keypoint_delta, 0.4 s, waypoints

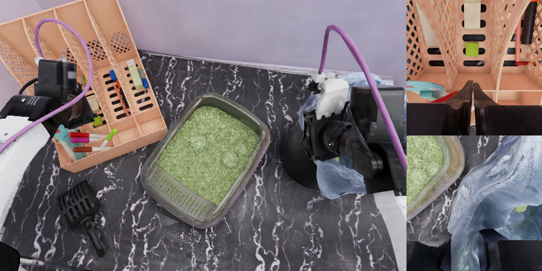R 234 554 181, -17 83 54, 96 1 28, 19. L -318 654 283, -20 85 48, 92 0 38, 0. Camera 775, 0 94 33, 100 0 0

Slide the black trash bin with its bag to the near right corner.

R533494334519496512483495502 L500500500500500500500500500
